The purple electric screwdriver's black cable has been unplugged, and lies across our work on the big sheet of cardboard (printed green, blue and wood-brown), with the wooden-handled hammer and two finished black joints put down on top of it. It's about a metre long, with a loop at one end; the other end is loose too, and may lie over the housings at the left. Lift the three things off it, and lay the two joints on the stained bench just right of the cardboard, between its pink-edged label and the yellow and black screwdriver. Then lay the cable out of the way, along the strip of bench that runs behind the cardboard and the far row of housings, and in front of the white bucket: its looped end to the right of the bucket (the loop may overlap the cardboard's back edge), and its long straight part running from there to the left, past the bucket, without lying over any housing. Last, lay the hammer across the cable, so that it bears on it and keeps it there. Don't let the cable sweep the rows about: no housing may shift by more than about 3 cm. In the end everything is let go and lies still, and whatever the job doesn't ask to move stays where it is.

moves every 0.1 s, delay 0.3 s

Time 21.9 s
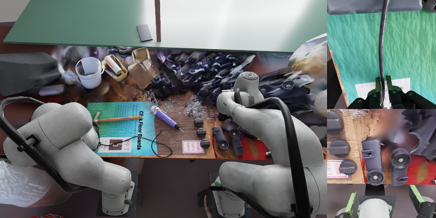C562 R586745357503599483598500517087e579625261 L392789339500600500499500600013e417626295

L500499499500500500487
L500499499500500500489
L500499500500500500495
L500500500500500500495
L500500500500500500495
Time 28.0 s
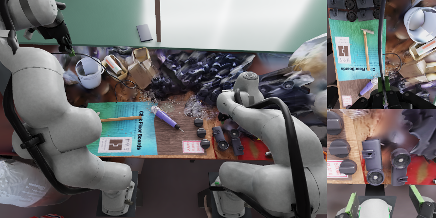C562 R586745357503599483598500517087e579625261 L390662404500600500483500599005e424625295

L501506501
L502512502
L502524505
L502530506
L499538507
L496541508
L487543508
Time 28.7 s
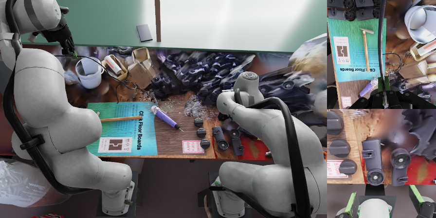C562 R586745357503599483598500517087e579625261 L391671406500600499484501599005e424625295

L481543508
L472542509
L468541511
L459541513
L455542514
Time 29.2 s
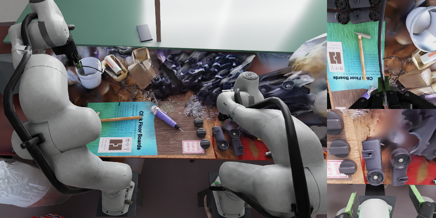C562 R586745357503599483598500517087e579625261 L384693410500600499483501599005e423626298

L451542515501499500495
L449542516
L448542516500498500495
L449544515500496500495
L453545514500496500495
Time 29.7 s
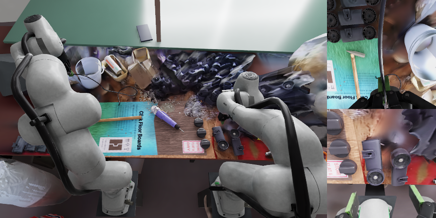C562 R586745357503599483598500517087e579625261 L359715415500600500482500598005e418631312

L455545511500496500495
L460545510500495500495
L463546509501495500495
L469547508501496500495
L472546506500497501495
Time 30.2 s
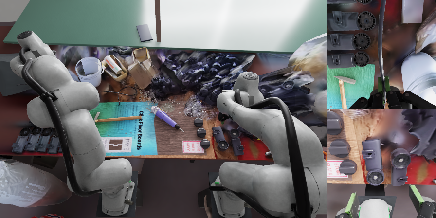C562 R586745357503599483598500517087e579625261 L335739420500600499474501596005e410644330

L478545506500498501495
L482545505500498500495
L486543503
L487540503
L492535504
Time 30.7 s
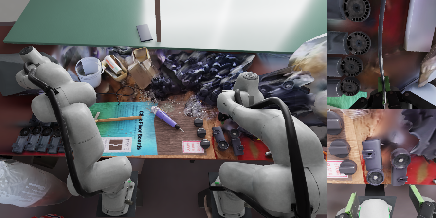C562 R586745357503599483598500517087e579625261 L321767421501600499468501595005e400660341

L495531503
L497525502
L498521502
L499515503
L499511503
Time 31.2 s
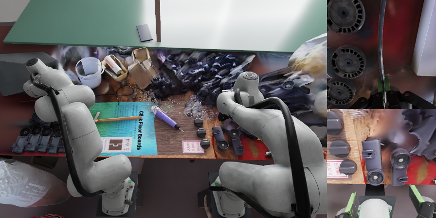C562 R586745357503599483598500517087e579625261 L318784421501600499467501595005e395669345

L500506502
L500504501
L500501502
hold
hold
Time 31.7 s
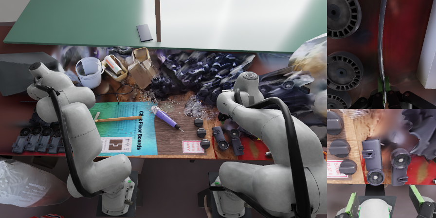C562 R586745357503599483598500517087e579625261 L318789421501600499467501595005e394672346

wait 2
L500500501500501501517
L500501500500500501517
L500500500500500501516
L500500499500500500507
L500490499
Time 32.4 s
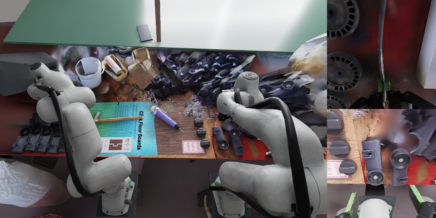C562 R586745357503599483598500517087e579625261 L318789422500600500468500595019e395672346

L500482499
L501464499
L501454498
L508444494
L514442490
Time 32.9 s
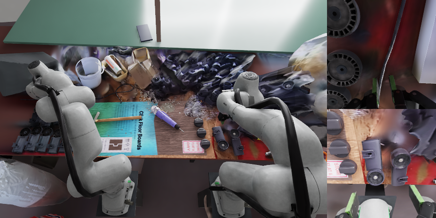C562 R586745357503599483598500517087e579625261 L317779422500600500468500595022e397666343

L531456481
L544469473
L553485467
L553488467
L553493467
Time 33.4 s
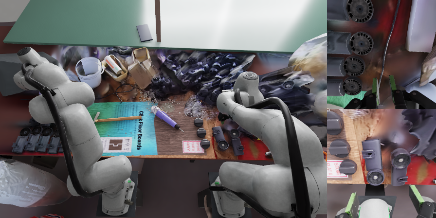C562 R586745357503599483598500517087e579625261 L328757416501600499468501595022e404650333

L554495469
L555500471500501503500
L556503473500503505500
L556508475499505508507
L556510477499506509507
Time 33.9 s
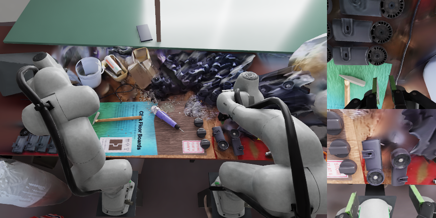C562 R586745357503599483598500517087e579625261 L357752401500600499469501595022e417633315

L556514480499506510510
L556516481499506510500
L555518482499506510510
L555517482499506510505
L550516484499506508508
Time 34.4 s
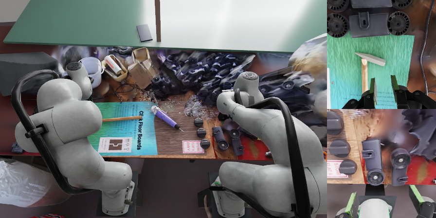C562 R586745357503599483598500517087e579625261 L387759390485599497479500598033e423626300

L546514486499505508500
L532509490500504506505
L523507492500503504500
L508503497
L502501499
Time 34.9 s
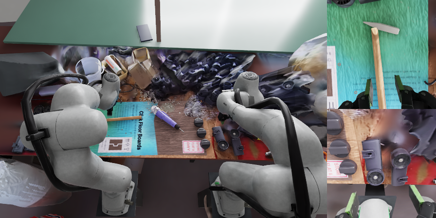C562 R586745357503599483598500517087e579625261 L413767383470595497490500600043e428625297

hold
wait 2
L501501509500500499500
L502501518500500498500
L504504536500500494496
L507506546500500492500
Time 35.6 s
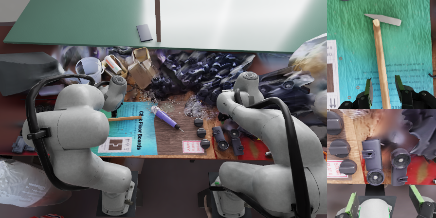C562 R586745357503599483598500517087e579625261 L414767383470595498491500600043e429626300

L508507557500501490492
L510506561500501489500
L510506564500501488492
L509506563499501489500
L510509558500501489493
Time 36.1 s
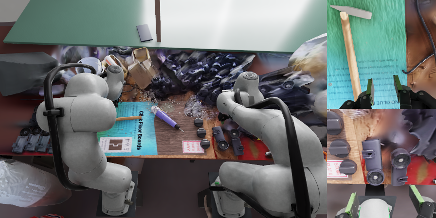C562 R586745357503599483598500517087e579625261 L417770411485599500491499600034e431633317

L510512553500501489500
L506524532500500493500
L504532518
L505530505
L503522503
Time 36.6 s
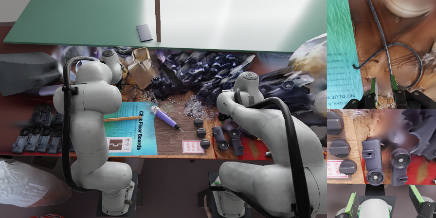C562 R586745357503599483598500517087e579625261 L419776434500600500492500600026e430644334

L501514500
L501514501
L502509501500500500473
L502503501500501500473
L502498501500501499476
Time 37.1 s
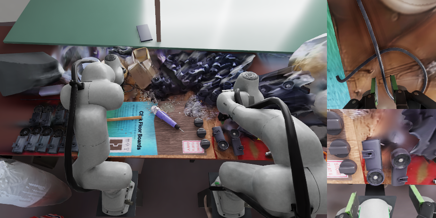C562 R586745357503599483598500517087e579625261 L420788435499600500492500600025e429651341

L501499500500500499486
L501500499499500499495
L502500499499500500495
L502499500500500500495
hold
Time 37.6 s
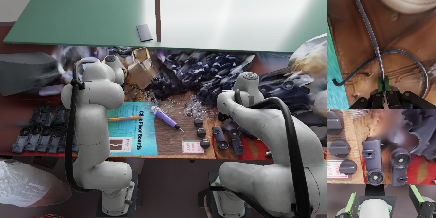C562 R586745357503599483598500517087e579625261 L420788436500600500492500600005e429652342

hold
hold
hold
hold
L500495494500503500495
